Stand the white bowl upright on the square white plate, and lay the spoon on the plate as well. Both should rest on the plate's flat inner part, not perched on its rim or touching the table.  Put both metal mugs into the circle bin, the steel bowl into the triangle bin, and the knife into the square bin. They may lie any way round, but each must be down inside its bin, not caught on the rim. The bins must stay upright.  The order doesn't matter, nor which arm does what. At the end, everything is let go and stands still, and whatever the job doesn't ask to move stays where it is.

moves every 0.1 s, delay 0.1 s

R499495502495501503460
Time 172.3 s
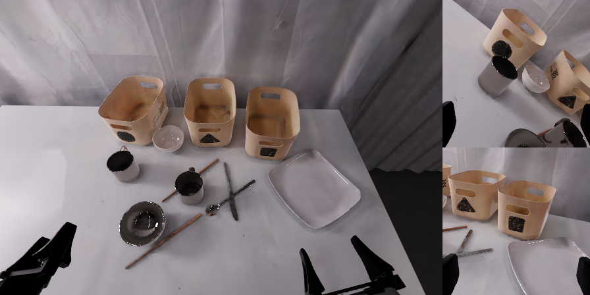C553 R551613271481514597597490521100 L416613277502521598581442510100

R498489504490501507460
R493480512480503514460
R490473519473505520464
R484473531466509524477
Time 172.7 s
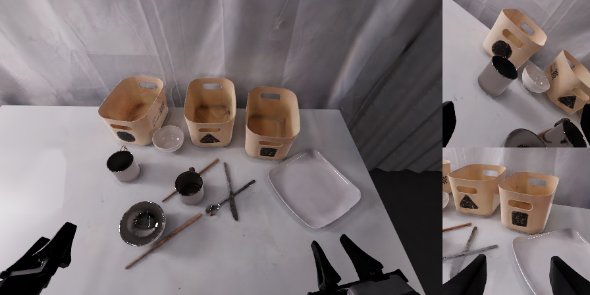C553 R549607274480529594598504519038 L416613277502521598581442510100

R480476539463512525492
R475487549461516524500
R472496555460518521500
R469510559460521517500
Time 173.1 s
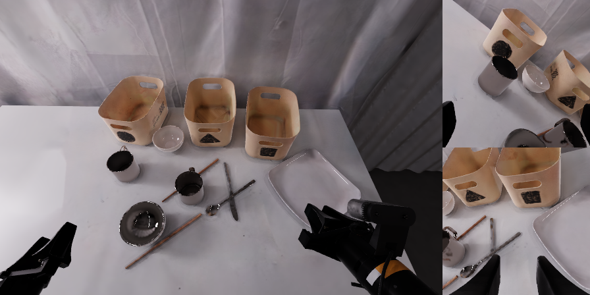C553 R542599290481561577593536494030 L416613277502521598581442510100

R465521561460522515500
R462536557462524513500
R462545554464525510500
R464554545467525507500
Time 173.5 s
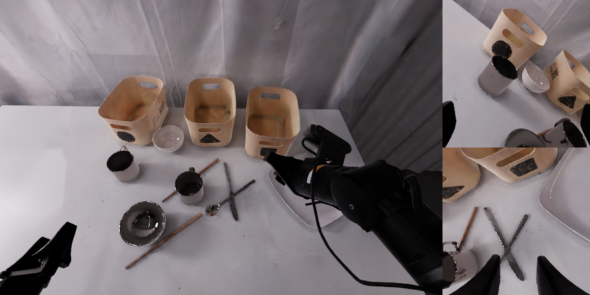C553 R531609312486586548580538454030 L416613277502521598581442510100

R466559540469524504500
R471557528473521502500
R476553520477518500500
R483539511483513500500
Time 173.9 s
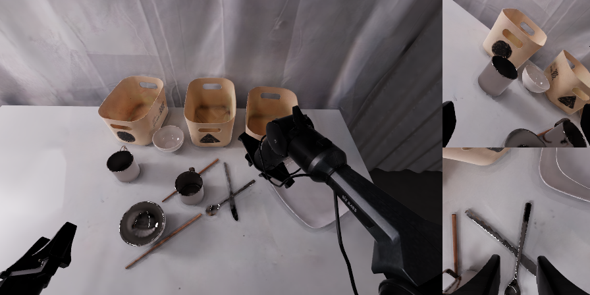C553 R521628325492597522564522426030 L416613277502521598581442510100

R488528506488510499500
R493515501493506499500
R496507499496503500500
R498503498
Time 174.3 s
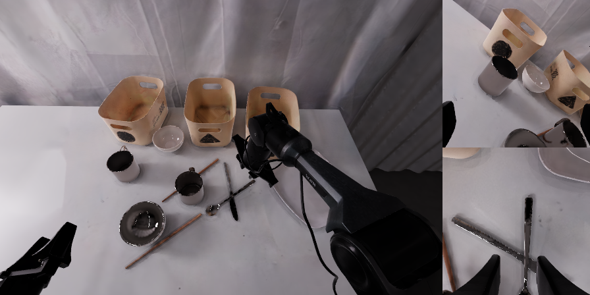C553 R518635327494599515558516420030 L416613277502521598581442510100

R499502497
R499502497
R499503497
R499503497
R499502497
R499503497
R499503497
R499503497
R499503497
R498503497
R498503497
R499502498
R500502498
R500502498
R499502498
R499502498
R499502498
R499502498
R499502498
R500502499
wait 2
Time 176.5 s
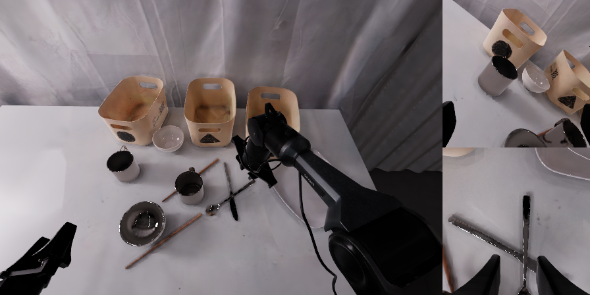C553 R518636326494599513557514419030 L416613277502521598581442510100

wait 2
R499510500498499498500
R498521500495499497500
R497540498492498496500
R497554497490498495500
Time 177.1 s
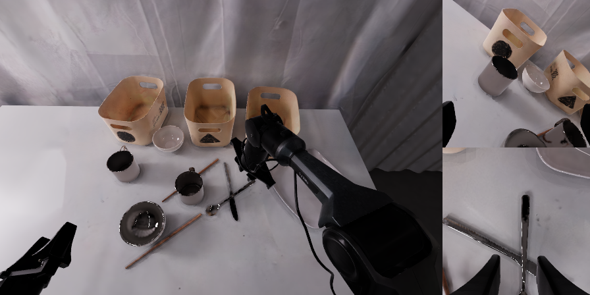C553 R518642326496600508558509419030 L416613277502521598581442510100

R498552498493498497500
R499545500497499498500
R499530503
R499522502
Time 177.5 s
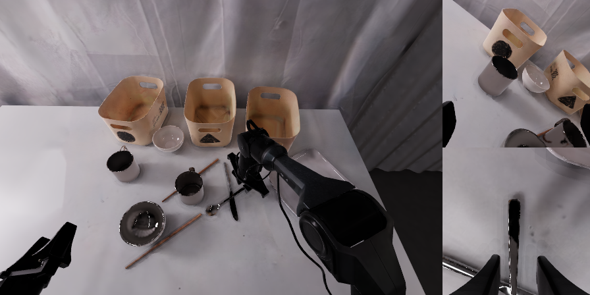C553 R517657325499600500559501419030 L416613277502521598581442510100

R499517501
R500516501
R500511500
R501507500
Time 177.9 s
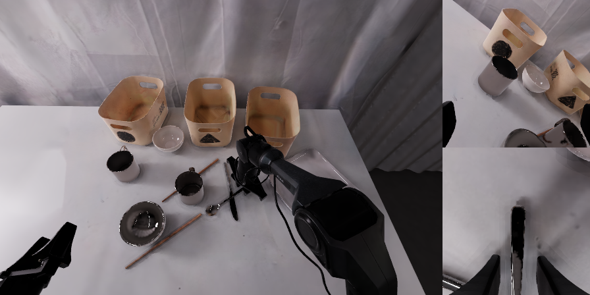C553 R517661325499600501559501419030 L416613277502521598581442510100

R501506500
R501506499
R501506500500499500470
R501506500500499500470
R501506499500499500485
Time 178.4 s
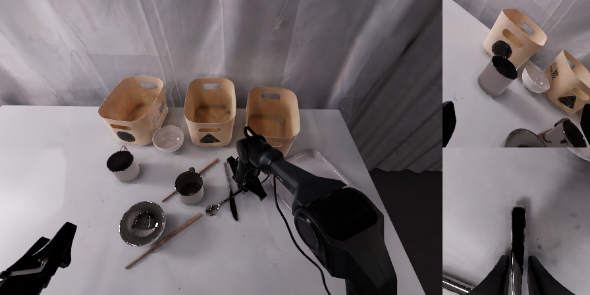C553 R517661325499600501559501419012 L416613277502521598581442510100

R501506499500499500491
R500506499500499500491
R500506499500499500491
R501498499
R501489499
R501482499
R500476499
R500472500
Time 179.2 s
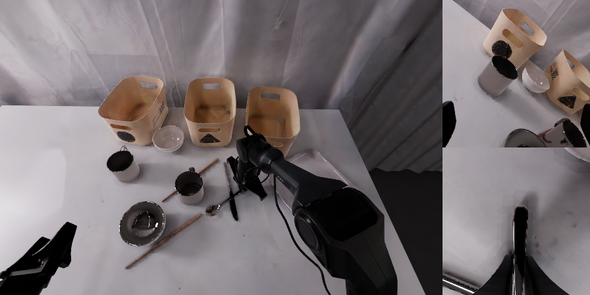C553 R517660325499600500559500419009 L416613277502521598581442510100

R499472501
R500480501
R500488500
R500492500
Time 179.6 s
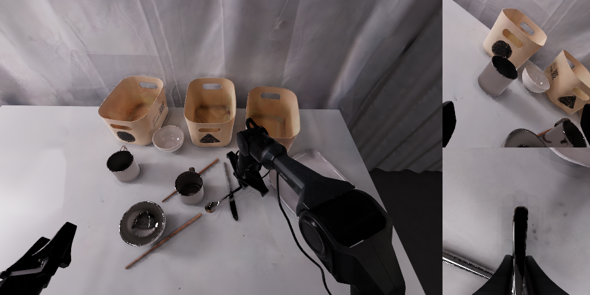C553 R517654325499600500559500420009 L416613277502521598581442510100

R500493501
R500493501
R500493501
R500494501
R500493501
R500494501
R500495501
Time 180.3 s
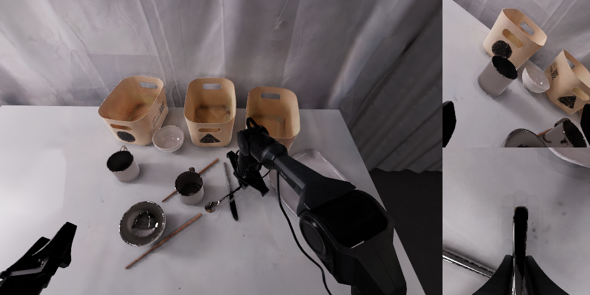C553 R517653325499600500559501420009 L416613277502521598581442510100

R500496500
R500495500
R500496500
R500496501
R500496500
R500496500
R500496500
R500496500
R500496501
R500497500
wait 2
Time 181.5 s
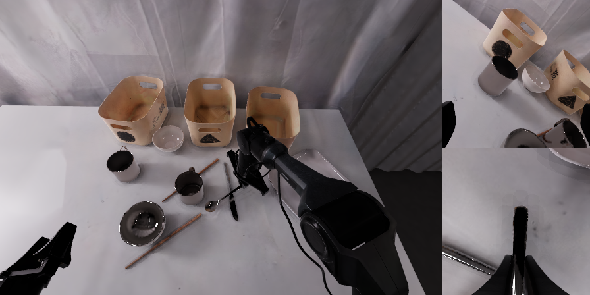C553 R517652325499600501560502420009 L416613277502521598581442510100

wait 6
R502491498502501500491
R504482497503501501491
R515470497505505502491
R525462498506508502491
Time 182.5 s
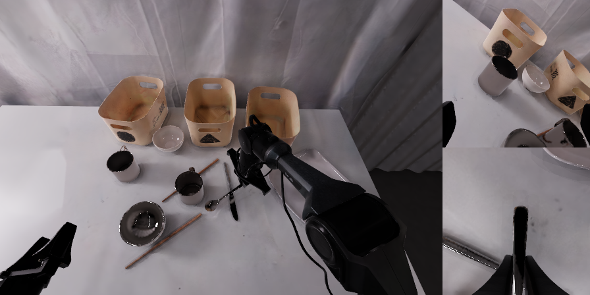C553 R517646324497600504560505420009 L416613277502521598581442510100

R545466504505516502491
R559472509504522502491
R572486513501528501491
R577495514499531501491
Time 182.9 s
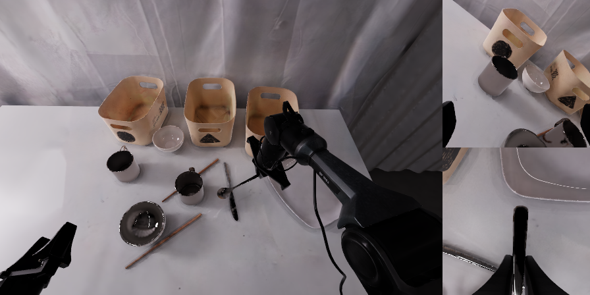C553 R534635327497599511542512410009 L416613277502521598581442510100

R579504512498531501491
R579509510498531501491
R577517507497531501491
R576524504496531501491
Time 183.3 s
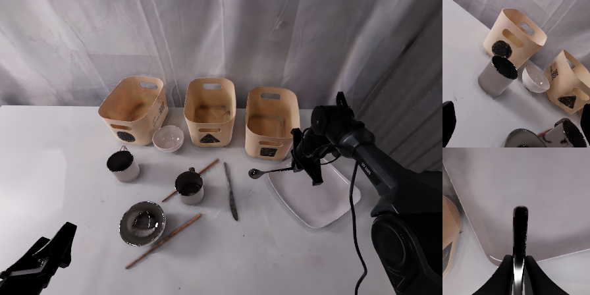C553 R561636330499599510509510401009 L416613277502521598581442510100

R568532502496527501491
R561537501497524501491
R543541501498517501491
R529545501497512501491
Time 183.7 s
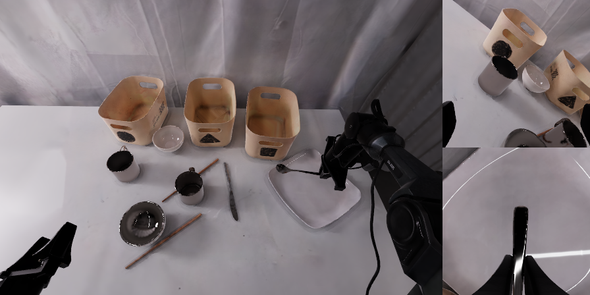C553 R582646329500600505482505402009 L416613277502521598581442510100

R514540500497507500491
R506533500498504500491
R503525500
R503521500
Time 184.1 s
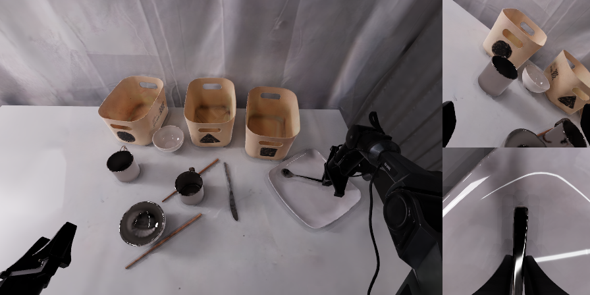C553 R585656328500600502477502403009 L416613277502521598581442510100

R503515500
R503511500
R503508500499501500517
R503508500499501500517
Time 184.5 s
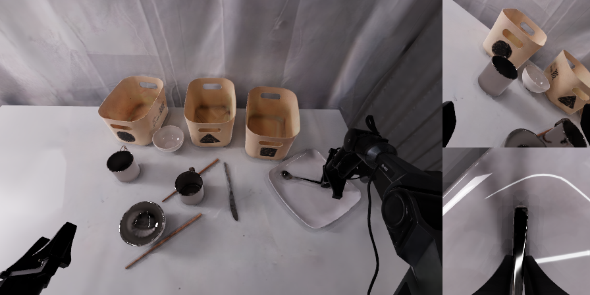C553 R585657328500600503477502403013 L416613277502521598581442510100

R502508500499501500512
R503507501
R503507501
R503507501
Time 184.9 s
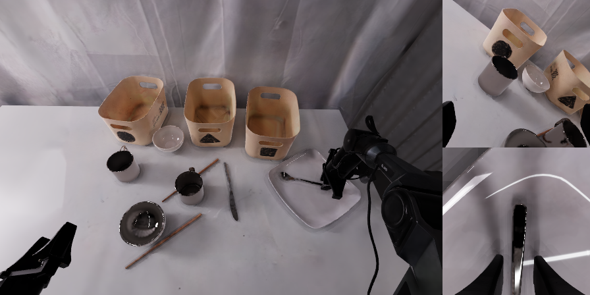C553 R585658328500600502477502403025 L416613277502521598581442510100

R503507502
R503506502
R503505501
R503503502
R503503502
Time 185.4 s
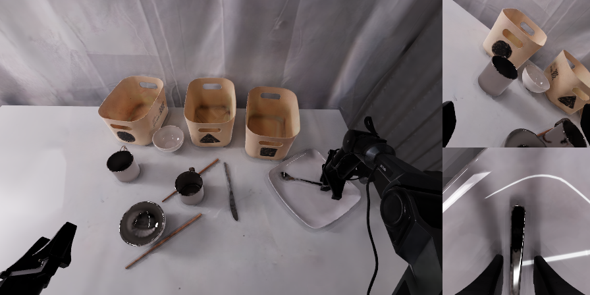C553 R585659328500600501477501403025 L416613277502521598581442510100

R503503501
R503503502
R503503501
R503503501
R503503502
R503503501
R502503501
R502503502
R503503501
R503503501
R503503501
R503503501
R503503501
R503503501
R502503501
R501502502
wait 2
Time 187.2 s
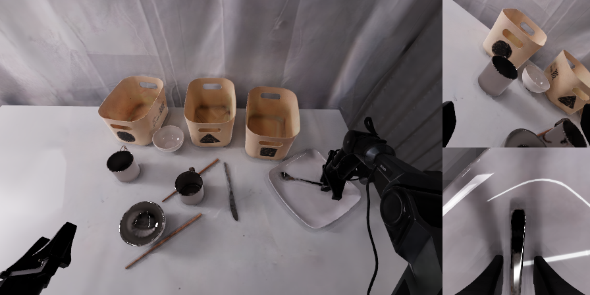C553 R585659328500600501477501403025 L416613277502521598581442510100

hold
R501490502502501500500
R501481504503501499500
R499462505506498498500
R497445507510496498504
R484440507510487497500
R473442508509479497500
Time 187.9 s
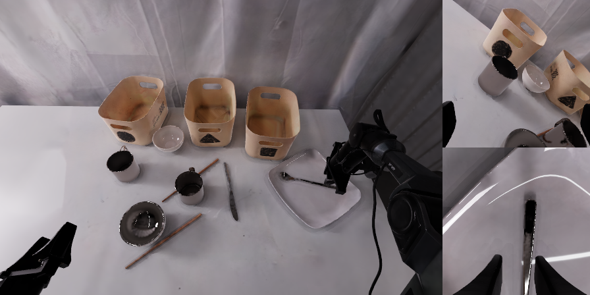C553 R585646331502599511479511403028 L416613277502521598581442510100

R457454507506468496500
R446463507504461495500
R439473505503456495500
R437480503502454494500
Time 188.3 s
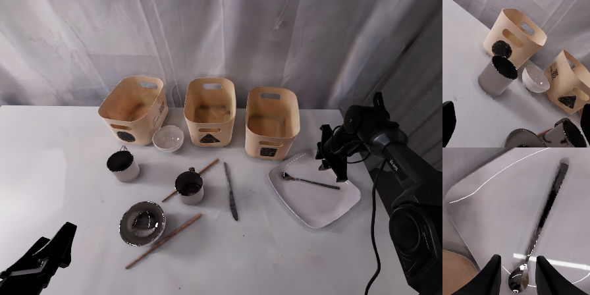C553 R570634335501598518517518403029 L416613277502521598581442510100

R436486500502453494500
R436489499502453494500
R435493496502453495500
R436495494501453495500
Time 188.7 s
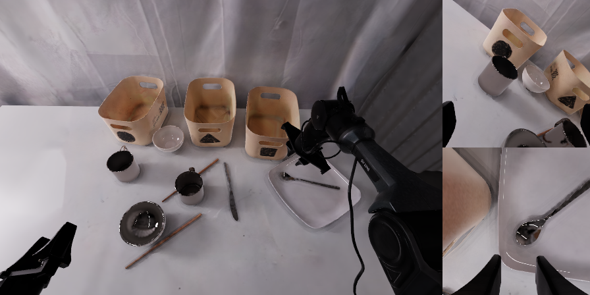C553 R551631336498598520560517422029 L416613277502521598581442510100

R435500490501453494500
R435504487500453494500
R437508484500454494500
R438509482500454494500
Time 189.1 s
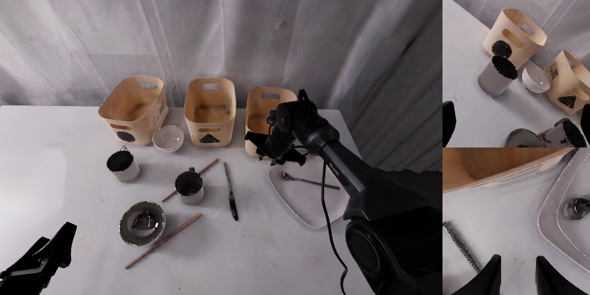C553 R527632333493598518594512469029 L416613277502521598581442510100

R446509482500460495500
R454508483500465496500
R467506486500474497500
R477504489500481498500
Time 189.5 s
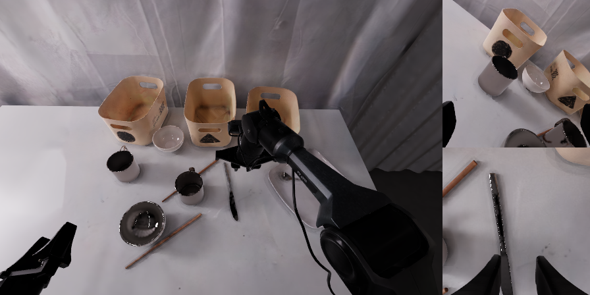C553 R511635328491598515599508509029 L416613277502521598581442510100

R487501493499489499500
R492500496499494500500
R496499497
R497500496
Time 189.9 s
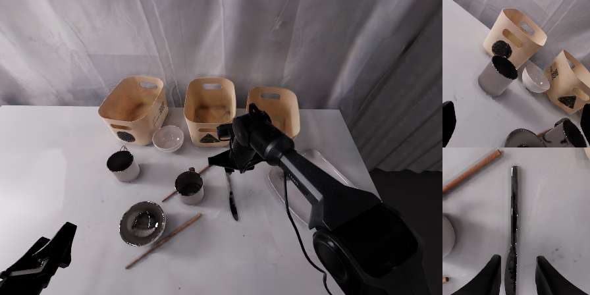C553 R508636327490598514598507517029 L416613277502521598581442510100

R497500496
R497500496
R498500496
R498500496
R498500496
R498500496
R498500496
R498500497
